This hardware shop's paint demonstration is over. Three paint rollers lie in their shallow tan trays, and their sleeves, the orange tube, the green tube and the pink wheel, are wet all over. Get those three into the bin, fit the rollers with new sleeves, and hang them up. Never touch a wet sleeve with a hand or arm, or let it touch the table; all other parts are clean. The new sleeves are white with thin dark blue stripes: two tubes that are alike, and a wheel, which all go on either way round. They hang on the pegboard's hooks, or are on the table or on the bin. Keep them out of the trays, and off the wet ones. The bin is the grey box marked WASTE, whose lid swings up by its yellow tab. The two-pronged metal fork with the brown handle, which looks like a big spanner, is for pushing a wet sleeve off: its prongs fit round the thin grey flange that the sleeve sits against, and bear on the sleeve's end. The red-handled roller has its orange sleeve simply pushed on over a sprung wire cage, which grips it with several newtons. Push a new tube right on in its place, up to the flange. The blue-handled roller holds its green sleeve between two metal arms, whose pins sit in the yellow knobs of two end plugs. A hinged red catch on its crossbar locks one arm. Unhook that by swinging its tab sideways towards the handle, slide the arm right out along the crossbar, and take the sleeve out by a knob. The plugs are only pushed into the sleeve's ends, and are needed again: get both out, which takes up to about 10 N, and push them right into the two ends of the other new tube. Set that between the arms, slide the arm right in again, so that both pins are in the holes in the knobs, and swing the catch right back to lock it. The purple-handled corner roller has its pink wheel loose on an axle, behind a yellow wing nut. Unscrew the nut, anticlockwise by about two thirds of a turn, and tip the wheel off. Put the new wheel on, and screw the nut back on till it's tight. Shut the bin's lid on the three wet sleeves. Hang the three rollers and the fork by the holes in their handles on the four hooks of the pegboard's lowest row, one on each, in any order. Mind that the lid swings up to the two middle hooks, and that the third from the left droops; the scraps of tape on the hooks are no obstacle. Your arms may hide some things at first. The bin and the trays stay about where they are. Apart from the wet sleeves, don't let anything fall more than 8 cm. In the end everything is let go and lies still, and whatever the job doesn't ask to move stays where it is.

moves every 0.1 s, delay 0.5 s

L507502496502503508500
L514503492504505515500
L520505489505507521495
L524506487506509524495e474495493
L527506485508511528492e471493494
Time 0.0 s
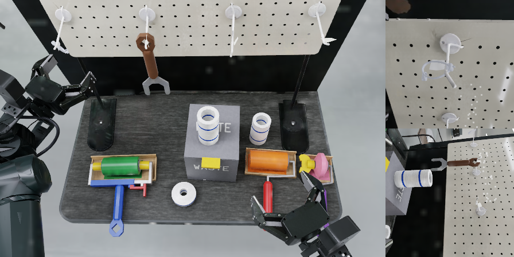C559 R529658314456499590590503544107e560647180 L429636378549491587587501451107e423642247

L529510483508512531495
L531509483509512531494
L531508483510512531500
L530508483510513531493
L530507483510513531495
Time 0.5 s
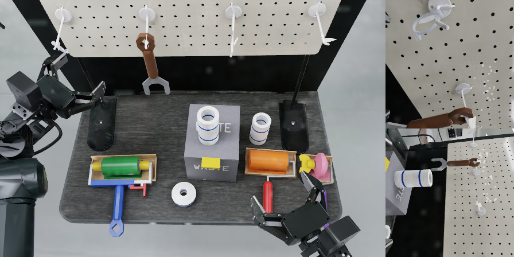C559 R529658314456499590590503544107e560647180 L438638373561504579573538443101e416641245

L530506484510513531493
L531506483510513531500
L530506484511513531494
L530505484511514531500
L530505484511513531494
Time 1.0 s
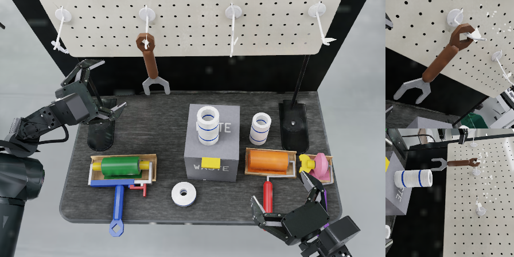C559 R529658314456499590590503544107e560647180 L455644364567532567520579442091e406637245

L530505484511513531495
L531506483511513530493
L531505484512513530495
L532505484512513530500
L532505484512512530500
